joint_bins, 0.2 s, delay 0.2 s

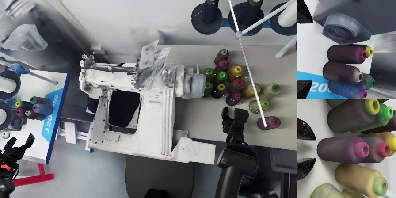R joints 9 -14 -19 -106 -13 53 6, 443 -437 29, 68 -12 -72, -17 -98 0, 36. L joints 40 44 34 -74 47 7 -24, 267 715 72, 78 19 -60, 23 -97 0, 105. Camera 296 -195 1051, 19 18 -97, 5 -98 -17

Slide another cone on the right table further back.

116 121 132 142 128 126 133 84 128 128 128 128 128 128 128 255
